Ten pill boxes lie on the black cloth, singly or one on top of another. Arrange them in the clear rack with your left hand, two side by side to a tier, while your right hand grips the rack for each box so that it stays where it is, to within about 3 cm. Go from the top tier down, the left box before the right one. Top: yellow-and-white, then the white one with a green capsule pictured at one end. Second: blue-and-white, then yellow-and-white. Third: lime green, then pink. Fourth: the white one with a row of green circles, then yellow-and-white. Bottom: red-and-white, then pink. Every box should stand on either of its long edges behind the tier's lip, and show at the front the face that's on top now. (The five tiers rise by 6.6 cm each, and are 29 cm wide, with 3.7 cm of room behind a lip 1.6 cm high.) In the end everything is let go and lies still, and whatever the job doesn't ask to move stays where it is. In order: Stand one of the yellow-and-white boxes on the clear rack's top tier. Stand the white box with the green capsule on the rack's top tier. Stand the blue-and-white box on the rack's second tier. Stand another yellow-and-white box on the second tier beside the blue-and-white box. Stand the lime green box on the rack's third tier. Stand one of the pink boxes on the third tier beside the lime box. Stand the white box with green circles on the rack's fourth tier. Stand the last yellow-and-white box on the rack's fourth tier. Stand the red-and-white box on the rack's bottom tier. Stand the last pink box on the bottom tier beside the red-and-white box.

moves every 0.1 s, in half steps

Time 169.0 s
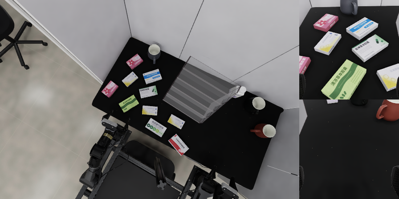C579 R604718194548547574583504444101 L466714270534549580591505459101

R508484517499498501460 L514506503497508506481
R517468534499496504460 L527510504493516513481
R531438574497494506460 L545520512487530524491
R542414605499494504473 L561526516481540532500
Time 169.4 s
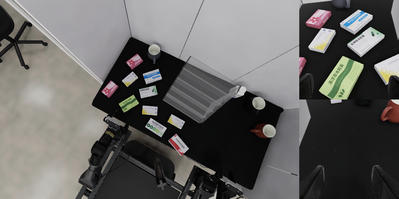C579 R607713201543552574584506447049 L470717271536557574586512450083

R540406629501496501486 L571532520480550534500
R536408639503496500500 L575536522479554532500
R526416646 L573536523479556527500
R519422650503502497500 L571538523479556524500
